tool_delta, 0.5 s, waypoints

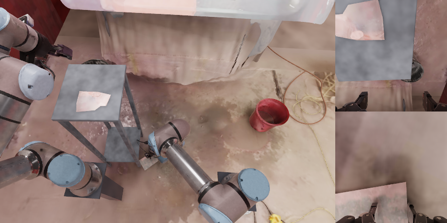R -108 1627 449, -6 99 -9, 93 9 36, 50. L -411 572 543, 1 89 46, -100 -1 6, 88. Camera 1645, 0 88 47, 100 -1 0

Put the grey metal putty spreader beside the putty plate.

R503494488508465489499 L500500500500500500501
